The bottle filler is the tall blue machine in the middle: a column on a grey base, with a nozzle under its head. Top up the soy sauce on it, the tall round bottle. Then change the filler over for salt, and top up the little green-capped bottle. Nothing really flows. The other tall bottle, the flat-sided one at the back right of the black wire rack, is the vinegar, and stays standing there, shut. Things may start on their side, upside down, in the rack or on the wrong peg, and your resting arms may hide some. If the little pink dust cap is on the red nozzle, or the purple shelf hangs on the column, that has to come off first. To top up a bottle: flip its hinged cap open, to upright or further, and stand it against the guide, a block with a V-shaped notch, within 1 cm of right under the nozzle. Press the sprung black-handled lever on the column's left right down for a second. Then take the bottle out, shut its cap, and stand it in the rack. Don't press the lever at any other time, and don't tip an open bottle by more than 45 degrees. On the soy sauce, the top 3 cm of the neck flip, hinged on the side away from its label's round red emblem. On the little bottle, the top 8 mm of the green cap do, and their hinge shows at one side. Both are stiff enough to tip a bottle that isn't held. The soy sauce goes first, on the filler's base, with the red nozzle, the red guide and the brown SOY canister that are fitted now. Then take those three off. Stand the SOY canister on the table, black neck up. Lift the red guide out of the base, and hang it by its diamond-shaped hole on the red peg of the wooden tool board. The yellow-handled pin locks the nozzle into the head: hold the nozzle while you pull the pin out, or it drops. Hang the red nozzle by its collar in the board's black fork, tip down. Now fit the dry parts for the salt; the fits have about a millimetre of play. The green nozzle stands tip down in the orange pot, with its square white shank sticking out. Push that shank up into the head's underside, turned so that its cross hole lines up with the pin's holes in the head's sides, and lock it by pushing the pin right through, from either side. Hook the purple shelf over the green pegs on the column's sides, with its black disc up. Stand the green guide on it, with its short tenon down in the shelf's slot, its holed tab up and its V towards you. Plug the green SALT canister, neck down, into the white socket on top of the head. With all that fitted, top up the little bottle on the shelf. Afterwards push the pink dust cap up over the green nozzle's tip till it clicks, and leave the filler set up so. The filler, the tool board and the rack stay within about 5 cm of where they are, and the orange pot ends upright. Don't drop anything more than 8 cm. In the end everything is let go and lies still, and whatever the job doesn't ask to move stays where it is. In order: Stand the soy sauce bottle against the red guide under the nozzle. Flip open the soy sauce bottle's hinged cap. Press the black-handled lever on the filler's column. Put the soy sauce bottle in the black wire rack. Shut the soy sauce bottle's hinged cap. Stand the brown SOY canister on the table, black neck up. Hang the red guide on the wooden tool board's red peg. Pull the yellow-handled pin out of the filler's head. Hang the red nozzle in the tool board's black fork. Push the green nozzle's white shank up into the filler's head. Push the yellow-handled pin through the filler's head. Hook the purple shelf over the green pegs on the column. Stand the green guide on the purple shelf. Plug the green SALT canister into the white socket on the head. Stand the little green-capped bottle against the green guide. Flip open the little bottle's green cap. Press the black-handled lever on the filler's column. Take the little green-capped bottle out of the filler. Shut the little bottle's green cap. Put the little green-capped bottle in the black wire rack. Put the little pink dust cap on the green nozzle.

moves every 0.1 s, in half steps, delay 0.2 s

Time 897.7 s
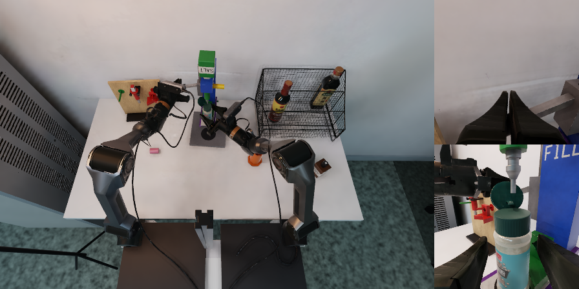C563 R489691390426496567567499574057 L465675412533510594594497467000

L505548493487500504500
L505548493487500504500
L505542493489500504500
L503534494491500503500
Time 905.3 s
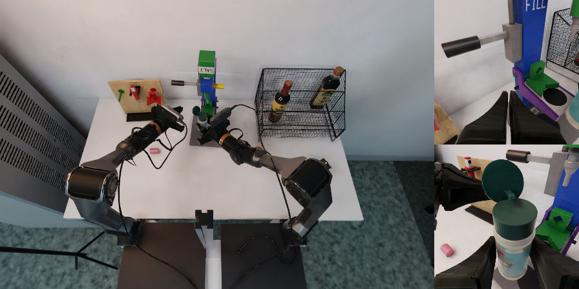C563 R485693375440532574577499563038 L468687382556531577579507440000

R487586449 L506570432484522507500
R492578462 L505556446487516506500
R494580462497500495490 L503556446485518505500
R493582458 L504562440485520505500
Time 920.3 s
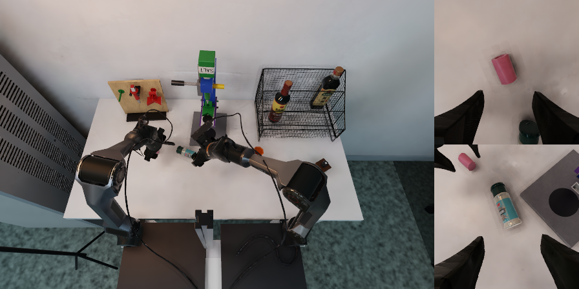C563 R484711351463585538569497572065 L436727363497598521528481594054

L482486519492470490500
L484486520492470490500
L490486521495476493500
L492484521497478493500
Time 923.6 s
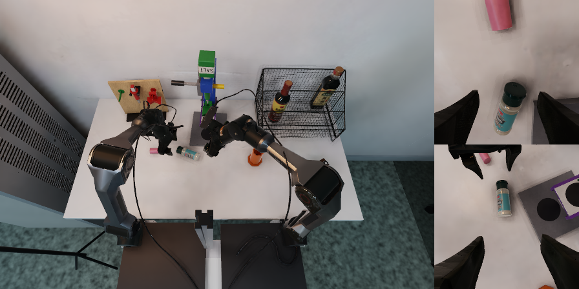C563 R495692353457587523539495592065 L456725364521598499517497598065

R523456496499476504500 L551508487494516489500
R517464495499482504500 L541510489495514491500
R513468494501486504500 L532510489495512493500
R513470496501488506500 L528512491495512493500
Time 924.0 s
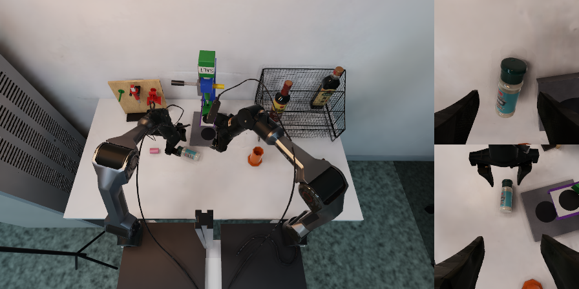C563 R498687353454587517529496596065 L463725363527596496524497597065

R513472496501488506500 L526512490495510493500
R511472498501488506500 L524512490495510495500
R507476495499492504500 L520512491497508495500
R507476495499492504500 L517514493497508495500
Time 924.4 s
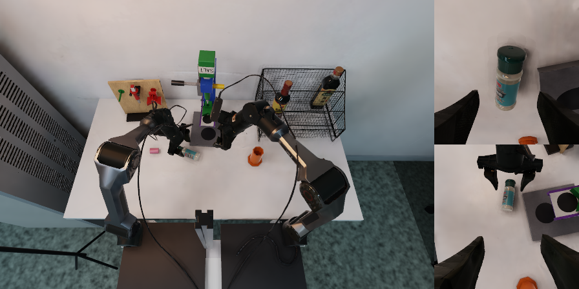C563 R500683353452587514522496597065 L467725363530595495528496596066

R509478495499492504500 L516514493497510495500
R509480497499492504500 L514516492496508497500
R505486497499494504500 L509514493496506499500
R501490496 L507512495
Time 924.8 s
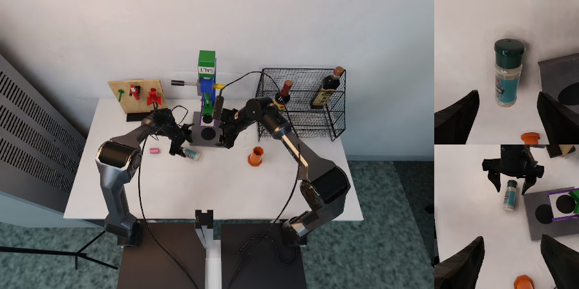C563 R501681353452587512519496598065 L468726362532594494531496595066

R501494496 L505512495
R500494498 L505512493
R500494498 L505512493
R498494498 L505510495
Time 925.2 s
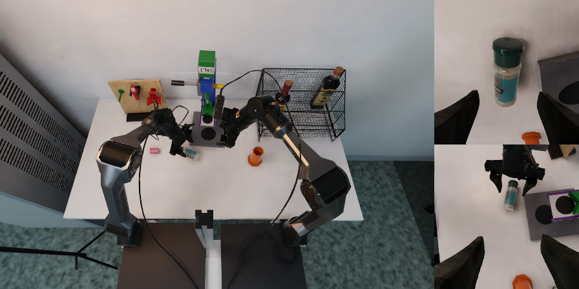C563 R502681352451586512517496598065 L468726363532594493531496595066

R498496498 L503506496
R500496498
hold
hold
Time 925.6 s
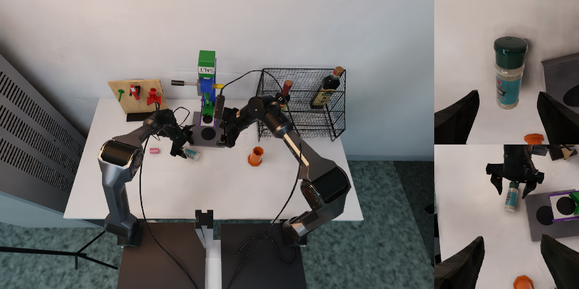C563 R501680352450586511517497598065 L469728362532594491532498595066

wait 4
L509516495
L517530493500502498500
L519538493
L515540495
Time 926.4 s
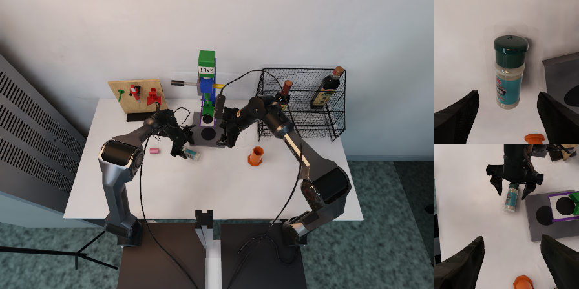C563 R501680352450586511517497598065 L470729361532594490534499594066

L509536497
L506530499
L504528499
L502522498
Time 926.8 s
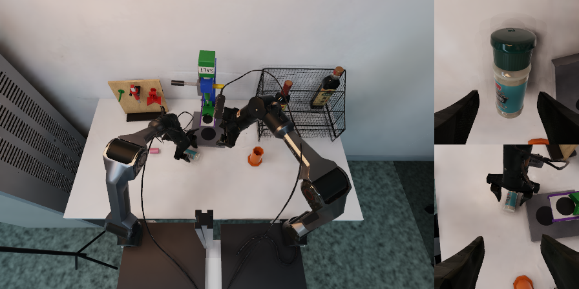C563 R501680352450586511517497598065 L473734360533594490534498594066

L502522498
L502522498
L502522498
L500516498
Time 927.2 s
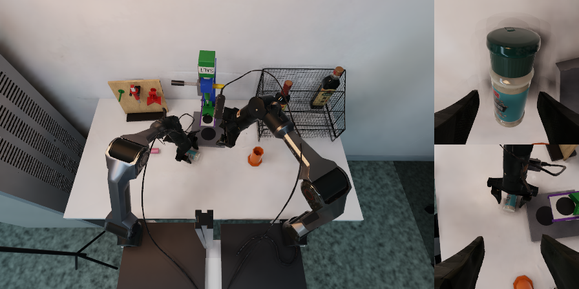C563 R501680352450586511517497598065 L474737360533594490534498594066

L498512498
L498508500
L498508500
L496506499500498502460
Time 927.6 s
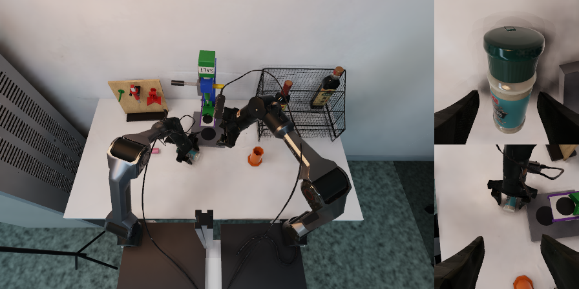C563 R501680352450586511517497598065 L474738359533594490534498594066

L496506499500498500460
L496504499500498500470
L498504500500500500484
L498504500500498502484
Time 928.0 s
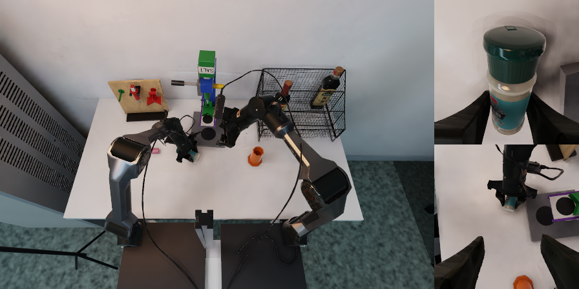C563 R501680352450586511517497598065 L474738359533594490534498594038

L498504500500498502485
L498504500
L498504500
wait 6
L498480500
L498458500
L498452500508504501490
L500448502518510503490
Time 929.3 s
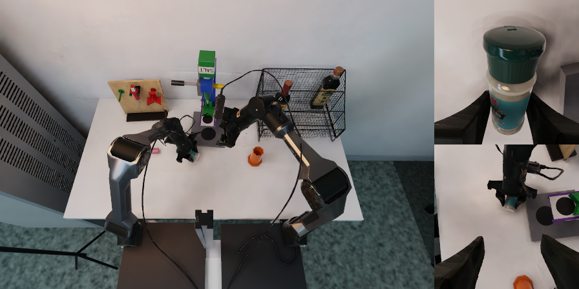C563 R501680352450586511517497598065 L474738359533594490532499595038

L506454503532518505490
L510460504539524509490
L513464508547528510490
L516464511549530509490
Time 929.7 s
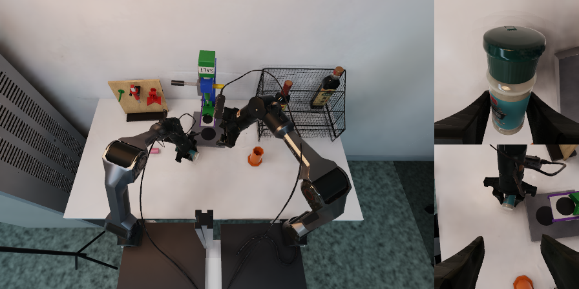C563 R501680352450586511517497598065 L475732358530595498539490592038

L518464513549530509490
L520462514548532506490
L522462514548532506490
L522462512548534506490
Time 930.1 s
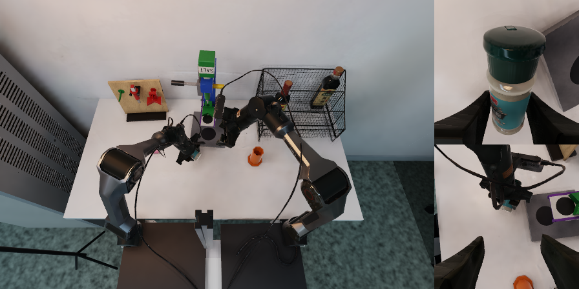C563 R501680352450586511517497598065 L477729359526595517553472580038

L524462512548534506490
L526460513548536506490
L526458513546536504490
L528458513546536504490
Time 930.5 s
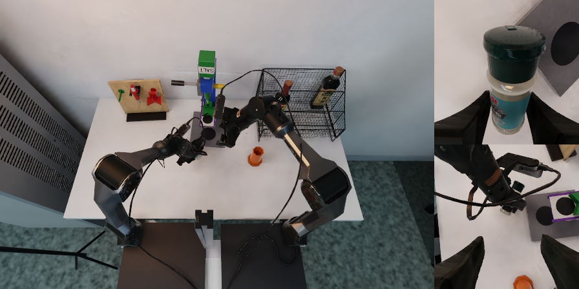C563 R501680352450586511517497598065 L481725358527590534569457558038

L528458513544538502490
L530456513544540502490
L530456511544540502490
L530454511544540502490
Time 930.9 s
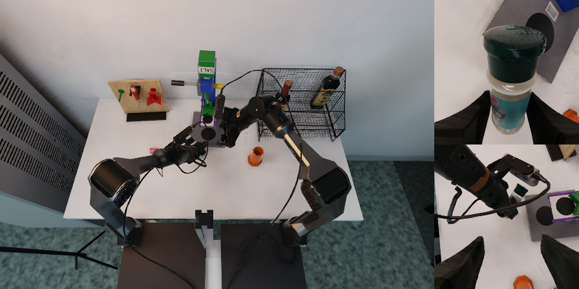C563 R501680352450586511517497598065 L484723359532583545578450537038

L531454509544542502490
L531454509544542502490
L531452507543544499490
L532452505541544499490
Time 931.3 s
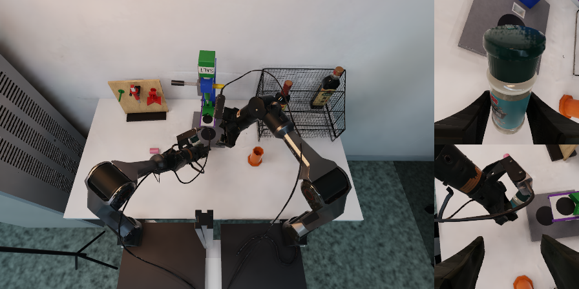C563 R501680352450586511517497598065 L488719358541574553584447509038

L532452505541544499490
L530452505539542497490
L527452507541542497490
L526452504541544499490
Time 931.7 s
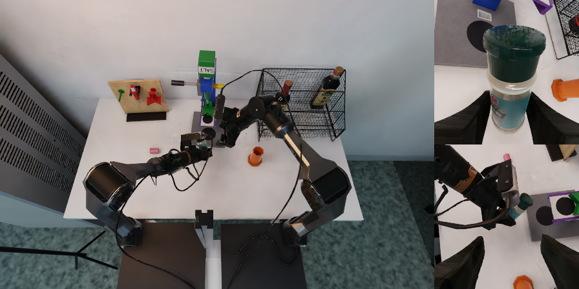C563 R501680352450586511517497598065 L493716357554565554583448480038

L526452504541546499490
L524456502538546501490
L524460500536544500490
L523464498536544500490
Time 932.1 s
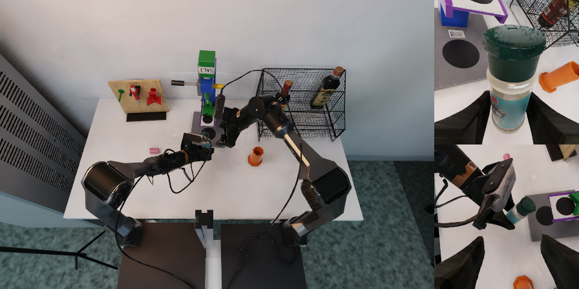C563 R501680352450586511517497598065 L496710356568553550573455448038

L523466498536544500490
L523466498537544498490
L523464498537544498490
L522460500539544499490
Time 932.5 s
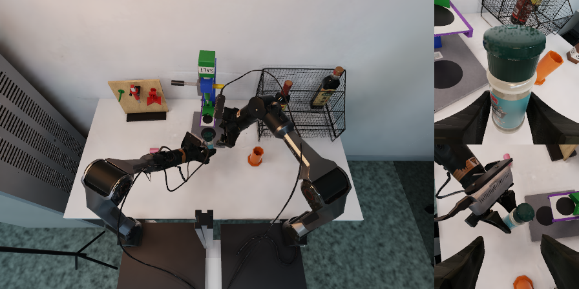C563 R501680352450586511517497598065 L499708354578547542560464429038

L520460501539544499490
L520462501537544498490
L516466501533538498490
L514468500531534499490
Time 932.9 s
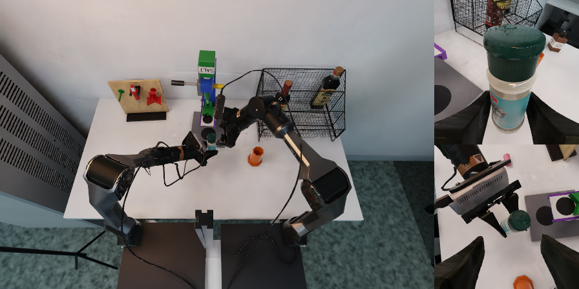C563 R501680352450586511517497598065 L501704352587540530541477411038

L512472502527528499490
L510474504525524498490
L507478505518518499490
L505480507516514499490
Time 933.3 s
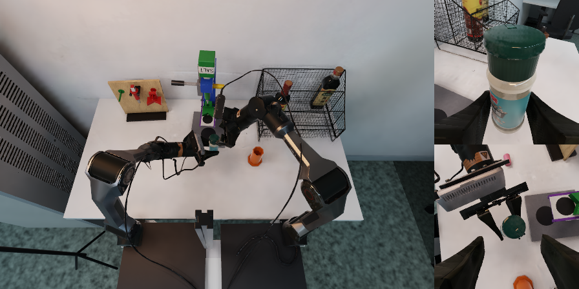C563 R501680352450586511517497598065 L503702350591536518524489404038

L505482507513510498490
L503482509513508498490
L503482509511506498490
L502484511508504499490
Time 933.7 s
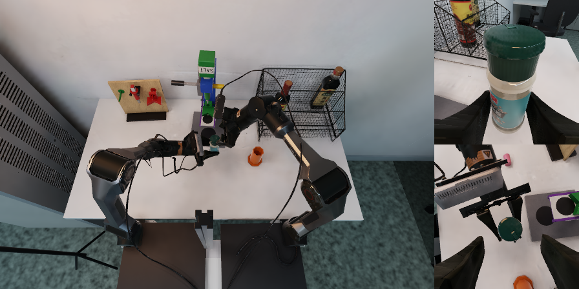C563 R501680352450586511517497598065 L503701349592535515519492402038

L502484511506502499490
L502486511506502499490
L502486513506500499490
L502488511
